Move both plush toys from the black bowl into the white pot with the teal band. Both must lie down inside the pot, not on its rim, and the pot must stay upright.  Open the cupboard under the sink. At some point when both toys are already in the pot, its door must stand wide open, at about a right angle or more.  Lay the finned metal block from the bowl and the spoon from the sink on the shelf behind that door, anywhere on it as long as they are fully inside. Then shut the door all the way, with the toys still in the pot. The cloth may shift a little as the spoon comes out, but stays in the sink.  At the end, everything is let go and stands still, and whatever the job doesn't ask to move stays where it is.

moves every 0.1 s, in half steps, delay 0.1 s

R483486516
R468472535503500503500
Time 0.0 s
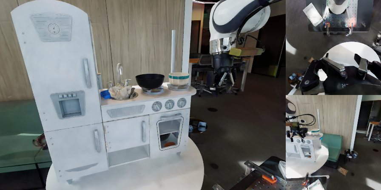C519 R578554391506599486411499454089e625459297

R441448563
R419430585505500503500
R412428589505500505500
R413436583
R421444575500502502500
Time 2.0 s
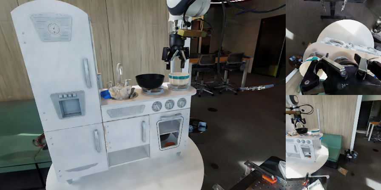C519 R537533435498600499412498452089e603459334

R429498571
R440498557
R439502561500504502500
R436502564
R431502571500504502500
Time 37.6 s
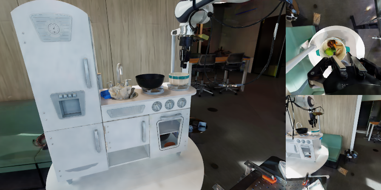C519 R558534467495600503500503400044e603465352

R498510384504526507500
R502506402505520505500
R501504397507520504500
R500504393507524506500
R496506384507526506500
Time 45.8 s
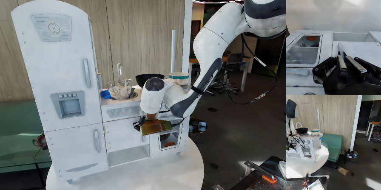C519 R497611422488587547403500475013e590480368

R503498416498542500490
R498498401496550499490
R492498391496552499490
R484498391496552501490
R477498393496552501490
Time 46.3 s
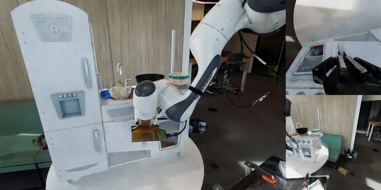C519 R498611407503587548400500505013e585478363

R470498398496550501490
R466498405494550500490
R460496414494552499490
R458496419492552498490
R451496424492554498490
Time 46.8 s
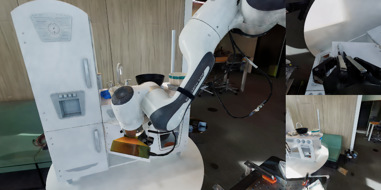C519 R492612388516588544407498537013e575480358

R447496425492554498490
R441496430490556500490
R437496432490556500490
R431496437488558499490
R426496440489558501490
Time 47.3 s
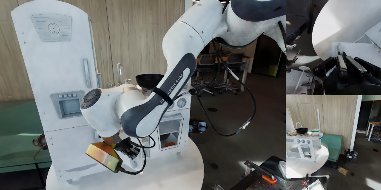C519 R481612375527590535423497564013e565488356

R419496445489558501490
R416496450489558501490
R410496457487558503490e425570461
R410496463487556503490e427572455
R432496475489544501490
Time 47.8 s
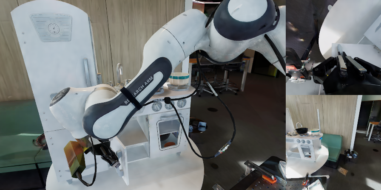C519 R467612366532592522450497586013e554498352

R440498483492536500490
R445498488492534500490
R449498489489532501490e459554467
R454498493489528501490e463548466
R466498496492520500490
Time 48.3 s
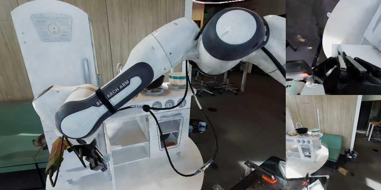C519 R457612363534593514468497595013e546506347

R472498497492516500490
R476498498492514500490
R478498499492514500490e479532476
R478498499492514500490e478532474
R478498499492514500490
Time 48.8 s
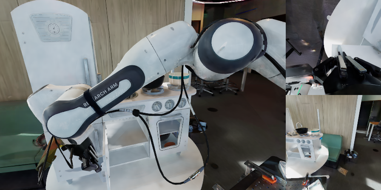C519 R452612362533594511476497597013e543510342

R477498500492512500490
R485498500492508498490
R492498500492506498490e487524484
R496498501492504498490e491518487
R498498501492502498529
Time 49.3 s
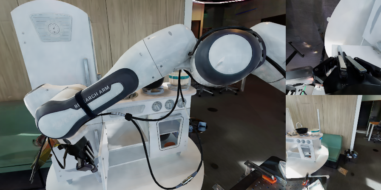C519 R449612362533594510481497598013e541513339

R500498500492500498529
R502498500492500498529
R506502500491498496520
R510508500493498496511
R508510500495498497500
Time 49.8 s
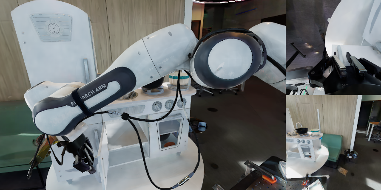C519 R449611362533594507482499598043e540514338

R504508499
R502504499
hold
hold
R500496498
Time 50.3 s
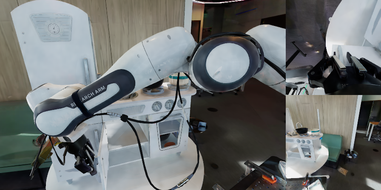C519 R449612362534594506481501598043e540514339

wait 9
R500470500
R498444500
R494398499
R488364497e505466472
R492342500e507458471
R497336505
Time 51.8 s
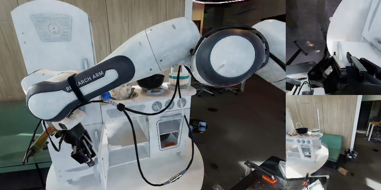C519 R449595361534594504482502598043e541509337

R527350525503492503534
R553368542501490504534
R586388561499490506531
R614400572497490505521
R627408575496488507513e623342494
